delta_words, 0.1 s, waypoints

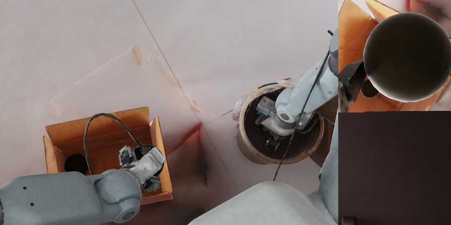R 348 1407 240, 2 96 -26, 59 20 78, 63. L -63 1113 154, 13 93 35, 66 18 -73, 87. Camera 1446, 0 97 25, 100 0 0

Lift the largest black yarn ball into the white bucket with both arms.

R up 60 away 10 tipaway 0 open 1 L right 25 away 10 tipaway 0 close 40
